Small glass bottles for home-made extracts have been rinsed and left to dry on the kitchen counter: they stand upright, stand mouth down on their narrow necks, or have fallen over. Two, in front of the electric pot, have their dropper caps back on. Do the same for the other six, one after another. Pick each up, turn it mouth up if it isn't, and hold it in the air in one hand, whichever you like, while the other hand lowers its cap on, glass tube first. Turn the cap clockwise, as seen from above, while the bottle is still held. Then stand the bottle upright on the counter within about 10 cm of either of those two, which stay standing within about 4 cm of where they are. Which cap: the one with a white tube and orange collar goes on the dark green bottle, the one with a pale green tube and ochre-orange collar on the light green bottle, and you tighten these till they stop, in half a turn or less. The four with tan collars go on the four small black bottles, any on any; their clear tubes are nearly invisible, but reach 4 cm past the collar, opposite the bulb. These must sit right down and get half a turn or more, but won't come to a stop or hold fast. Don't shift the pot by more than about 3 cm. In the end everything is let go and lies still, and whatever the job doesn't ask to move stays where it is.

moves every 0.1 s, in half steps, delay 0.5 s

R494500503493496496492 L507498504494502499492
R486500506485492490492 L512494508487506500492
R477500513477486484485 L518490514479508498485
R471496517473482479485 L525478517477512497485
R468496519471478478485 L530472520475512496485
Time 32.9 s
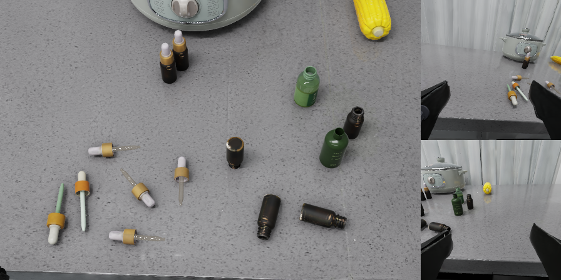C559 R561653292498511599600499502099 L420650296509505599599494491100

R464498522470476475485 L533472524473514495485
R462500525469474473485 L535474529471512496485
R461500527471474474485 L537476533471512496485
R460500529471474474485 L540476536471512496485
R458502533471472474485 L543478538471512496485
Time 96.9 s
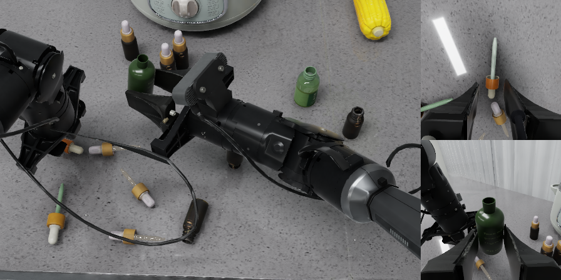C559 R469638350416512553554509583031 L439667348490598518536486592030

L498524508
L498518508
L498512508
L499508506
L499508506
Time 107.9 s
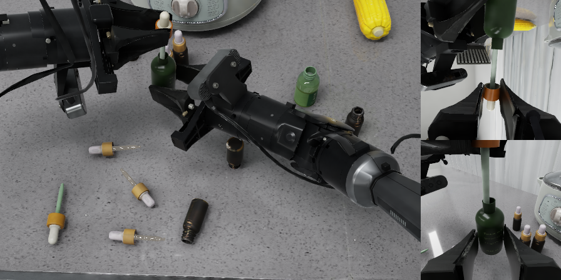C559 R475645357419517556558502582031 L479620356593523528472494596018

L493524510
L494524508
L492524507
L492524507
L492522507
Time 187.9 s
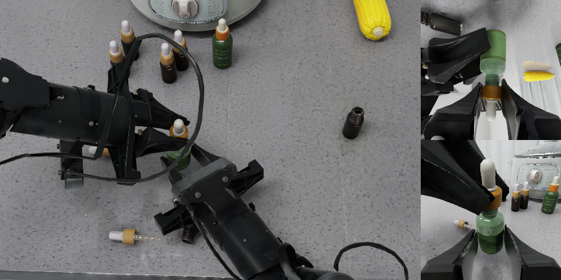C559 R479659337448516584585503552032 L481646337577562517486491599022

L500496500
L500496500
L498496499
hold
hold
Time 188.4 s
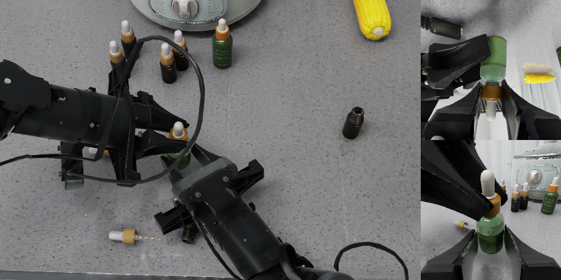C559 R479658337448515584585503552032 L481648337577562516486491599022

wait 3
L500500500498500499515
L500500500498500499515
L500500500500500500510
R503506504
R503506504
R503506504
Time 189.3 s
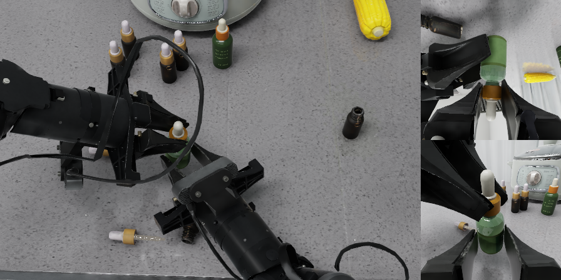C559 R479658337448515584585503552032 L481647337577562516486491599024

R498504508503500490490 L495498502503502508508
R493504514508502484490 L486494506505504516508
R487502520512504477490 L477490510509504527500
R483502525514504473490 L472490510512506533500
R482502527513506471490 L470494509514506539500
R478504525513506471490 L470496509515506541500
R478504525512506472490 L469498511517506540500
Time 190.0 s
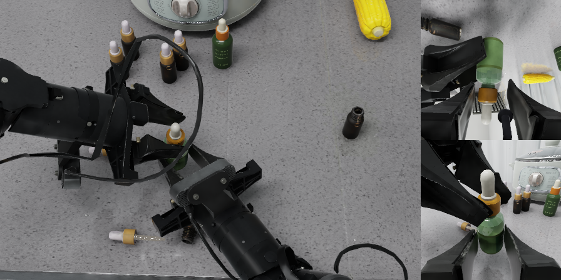C559 R478657337447515584585501553032 L480647338575564517486490598041

R481504524511504474490 L471500512517506538500
R486504518506502480490 L478502511514506530500
R486502513504502484490 L483500511514506525500
R486500513505502487490 L485502512512506524500
R485500512505502487490 L483504516513506527500
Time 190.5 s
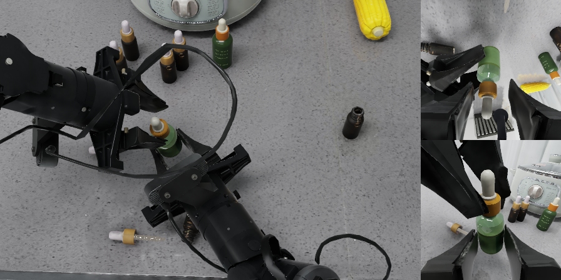C559 R475657341452514586584478550032 L474646340559578520493480598043

R488500510502502492490 L488504514510504519500
R488500510502500492490 L486504515510504519500
R488500510503500490490 L486504515513506523500
R489500508502500492490 L488504514510506519500
R491500504 L491502513509504514500
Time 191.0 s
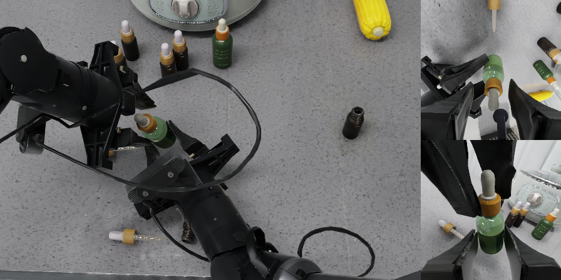C559 R473657344455515588580464547032 L470646341545586523502473596043

R492500503 L495500513507502508500
R493498501 L496500512508502506500
R493498501 L497500510506502505500
R495498502 L497500510506502505500
R496498500 L497500510506502505500
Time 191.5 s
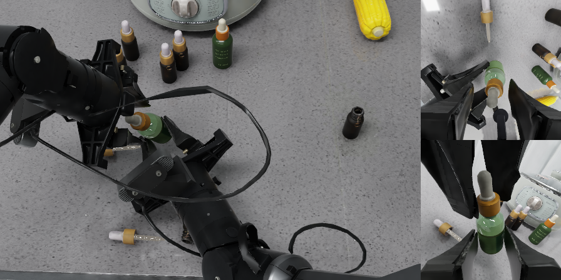C559 R472658346457515589578457545032 L468646342536590525508470595043

L500498509505500503500
L501498507
L502498505
L500498504
hold
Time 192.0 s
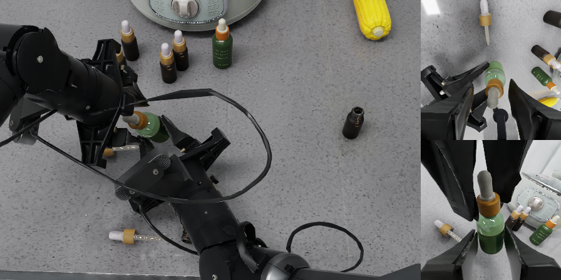C559 R471658346457516589578457546032 L467647342535590526509470595043

hold
hold
L500502500
L500504500501502498500
L500504500501502498492
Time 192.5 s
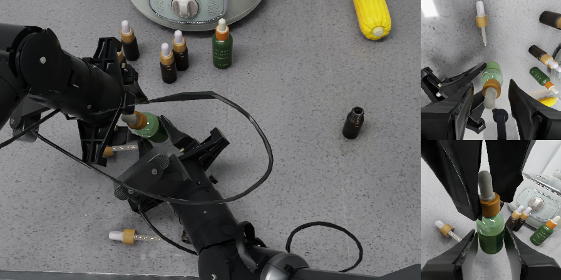C559 R471658346457516589578457546032 L468647343534590527510468594043

L499504497499502497492
L500502496499500497485
L500500496499500497485
L499500497499500497485
L499498497499500497486
L499496497501502498486
L499498497500500500492
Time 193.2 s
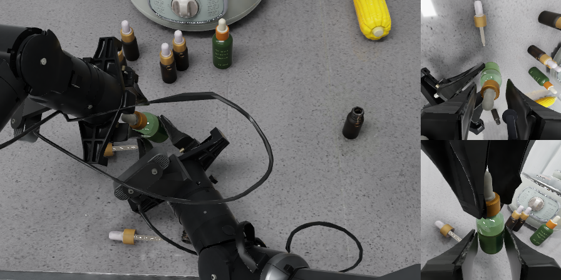C559 R471658346457516589578457546032 L468647344534590528510467594033

L501498498500500500492
L503504499500500500492
L504510502
L503508504516538513490
L504506502532576525490
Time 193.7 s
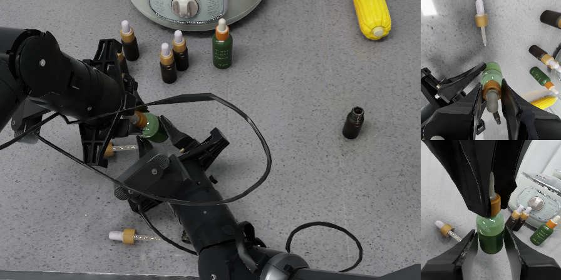C559 R471658346457516589578457546032 L468647343535590528510467594022

L504504502542606535490
L502504501548616538490
L502504501548618538490
L504504502547618540490
L504504502547618540490
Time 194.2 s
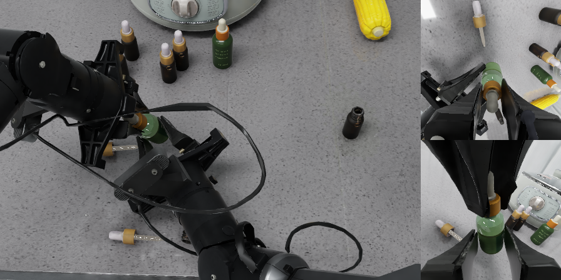C559 R471658346457516589578457546032 L468648343535589528520464591022

L504504502547618540490
L504504502547620540490
L504504502549620541490
L504504502547620540490
L504504502547620540490
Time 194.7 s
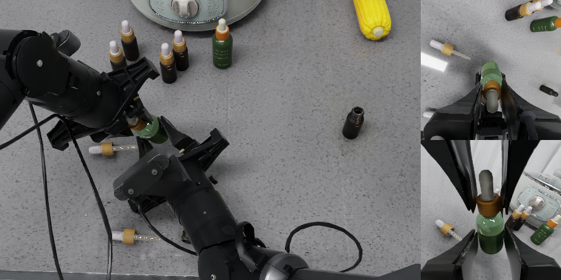C559 R471658346457516589578457546032 L468648343536589528584457532022

L502504501547618540490
L502504501547618540490
L504504502546618542490
L504504502546620542490
L504504500546620542490
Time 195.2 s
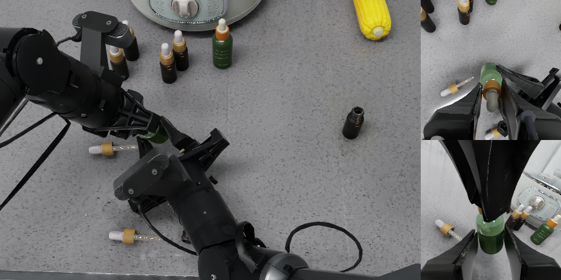C559 R471658346457516589578457546032 L468648342535589528582484445022

L503502499548620543490
L503502499533582528490
L503502499517544515490
L500500500500500500490
L500500500500500500490
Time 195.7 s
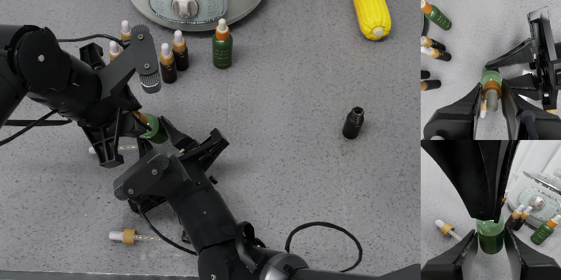C559 R471658346457516589578457546032 L467648342536590527513524404022

hold
hold
hold
L500500500506514505490
L500500500512524508490
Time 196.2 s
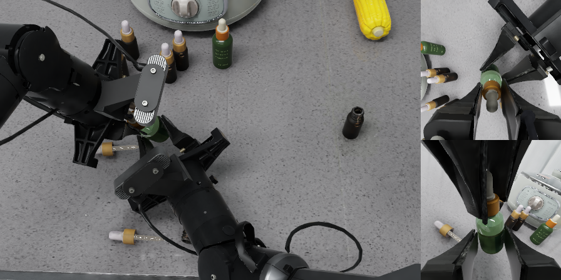C559 R471658346457516589578458545032 L467648343536589527476537410022

L500500500514534512490
L500500500517542515490
L500500500515536514490
L503500499512528511490
L503500499509520509490
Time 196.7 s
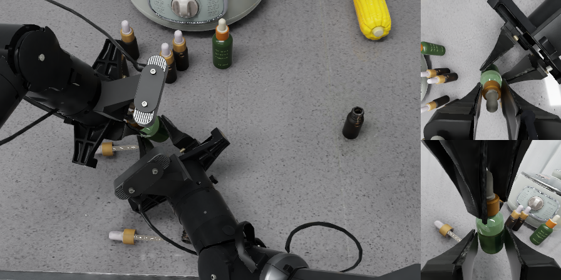C559 R471658346457516589578458545032 L467648343536589527474537411022

L503502499504510505490
hold
hold
hold
L503498499
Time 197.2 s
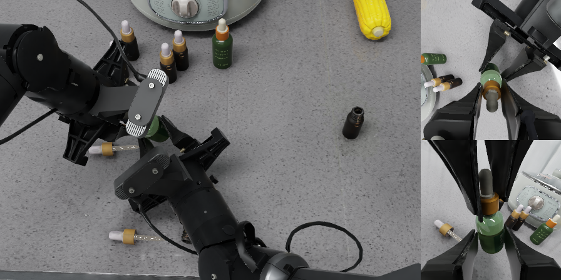C559 R471658346457516589578457546032 L467648343536589527458541419022

L501496498
L503498499500500500523
L503498499498500499523
L500498500498500499515
R504500502
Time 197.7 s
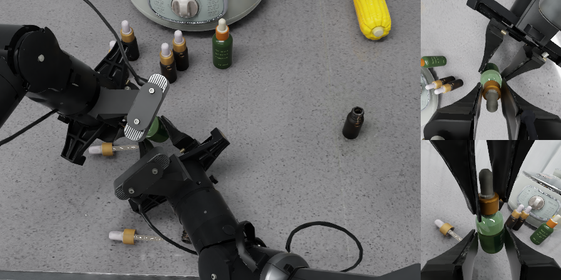C559 R471658346457517589578457546032 L467648343535590527455542421022

R504500505
R504500505
R505500503
L498502499482460486500
L501502498465420473500
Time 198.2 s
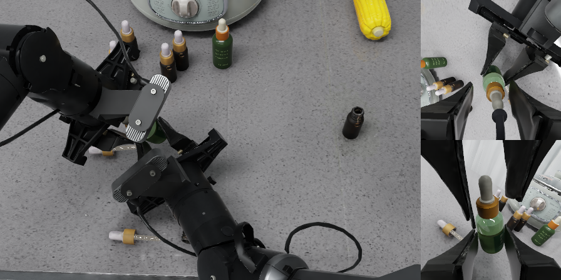C559 R470658346456516588577457547032 L467648343535589527454542422044

L500502500452390462500
L500502500448378457500
L500502500448376457500
L500502500448376457500
L501502503448376457500
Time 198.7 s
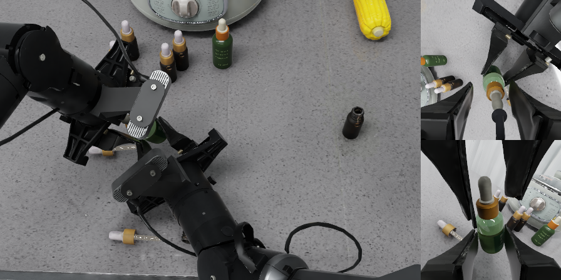C559 R470658346456516588577457547032 L467648343535590527464540416044

L501502503449376456500
L500500504450374456500
L500500504450374456500
L500498504450374456500
L498498504452376457500
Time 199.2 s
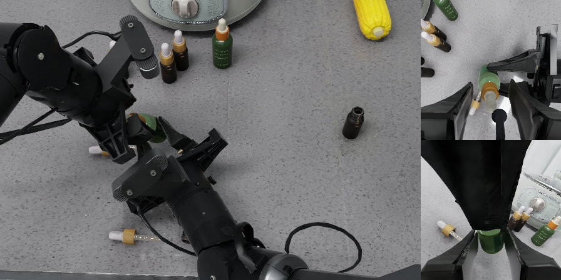C559 R470658346456516588578457546032 L468648342536590526548506413044

L497496505452376457500
L497494505454376458500
L497494505451376459500
L495496504451376459500
L495496504453376460500
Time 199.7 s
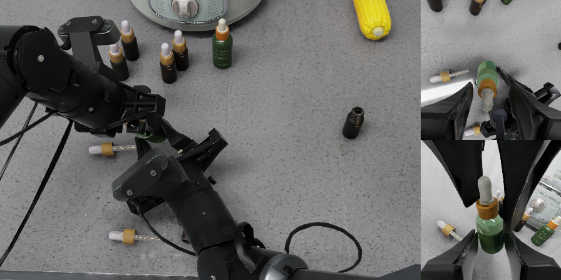C559 R470658346456516588578457546032 L469648342536590525593466487044

L493496505452376462500
L493498505470416475492
L494498503486456488492
L495498502499486497485
L496498503504496502485
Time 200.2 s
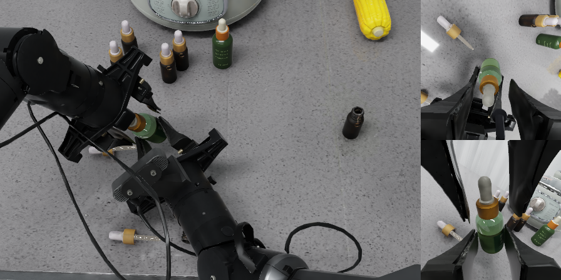C559 R470658346456516588578457546032 L469648343538589526553457573044

L496498503504498502485
L496498503504500502485
L496498503504500502487
L496500503504500502492
L496500503504500502492
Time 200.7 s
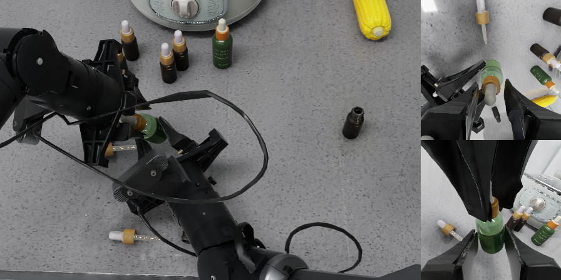C559 R470658346456516588578457546032 L468648343537589527509468594028

L498502504502500501492
L500504504
L500504504516538513490
L498504504534576526490
L498504504546606537490
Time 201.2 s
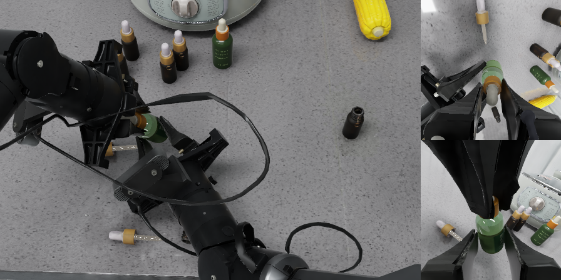C559 R470658346456516588578457546032 L468647343537589528509467594022

L500504504550614539490
L502502505550616539490
L502500505550618539490
L501500507552620538490
R496500498 L501500507551622540490
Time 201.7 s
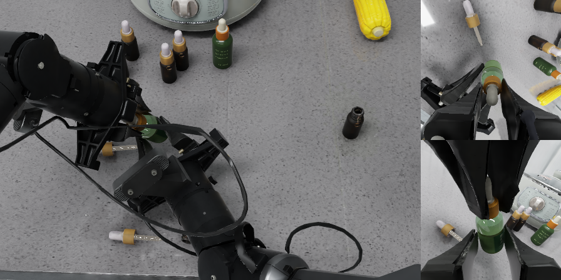C559 R470658346456516588578457546032 L468648343536589528534460585022

R495502497 L500500500500500500490
R495504497 L500500500500500500490
R495504497 L500502500495488497490
R496502498 L500500500497494496490
hold
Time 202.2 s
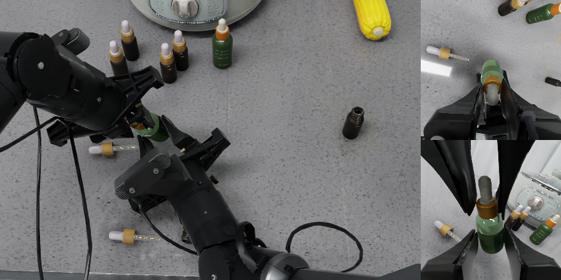C559 R471657346457516589579459545032 L469648342536589527588458520022

hold
L504496502
L504496502504510502490
L504496502509520505490
L502498501513532509490
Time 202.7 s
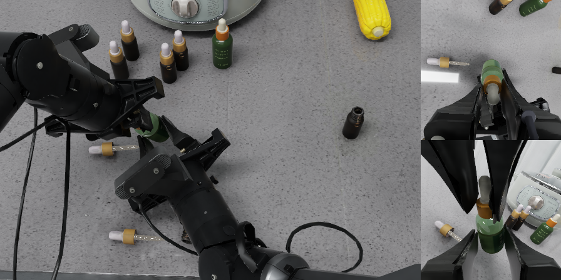C559 R471658346457516589579459546032 L468648342536589527591460510022

L502498501516540513490
L502498501514534512490
L501498503512530511490
L500500500511526510490
L500500500509522509490
L502500501508520506490
L502500501508518506490
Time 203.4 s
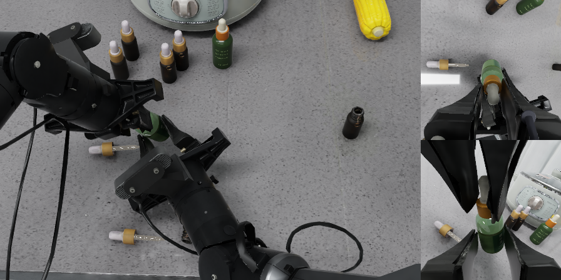C559 R471657346457516589579458545032 L468648342537589527592461504022

L502500501508516506490
L502500501506514505490
L502500501504510505490
L503500499503506504490
hold
